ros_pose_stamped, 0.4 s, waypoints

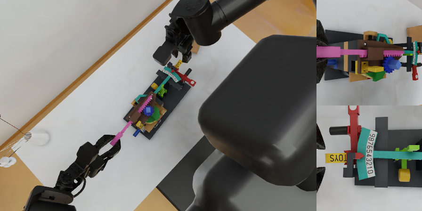R 345 -209 191, -8 -4 -100, 99 14 -9, 28. L 280 205 210, 9 -70 -71, -99 -12 0, 18. Camera 140 119 1049, 14 -14 -98, -70 -71 0
right_pose: {position: {x: 0.3448, y: -0.2093, z: 0.1908}, orientation: {x: -0.655, y: -0.754, z: 0.044, w: 0.016}}
right_gripper: {position: 0.0283}
left_pose: {position: {x: 0.2800, y: 0.2047, z: 0.2098}, orientation: {x: 0.693, y: -0.612, z: 0.287, w: 0.252}}
left_gripper: {position: 0.0179}

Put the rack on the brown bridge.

right_pose: {position: {x: 0.3448, y: -0.2090, z: 0.1907}, orientation: {x: -0.656, y: -0.754, z: 0.044, w: 0.016}}
right_gripper: {position: 0.0292}
left_pose: {position: {x: 0.2809, y: 0.1754, z: 0.2192}, orientation: {x: 0.682, y: -0.615, z: 0.296, w: 0.263}}
left_gripper: {position: 0.0011}
